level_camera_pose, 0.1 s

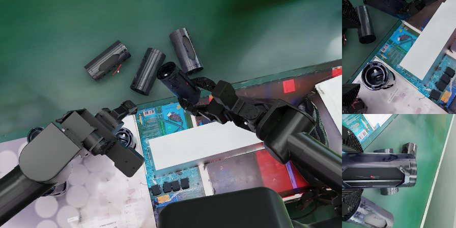R 50 1114 271, -70 55 45, 56 3 83, 59. L -132 998 153, 18 96 21, -64 28 -71, 93. Camera 1206, 0 98 18, 100 0 0
R512779318430555545556503583059 L467749288518596521436528429093

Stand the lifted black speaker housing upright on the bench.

R507780312429550549555496584030 L472750293518598510444519420094
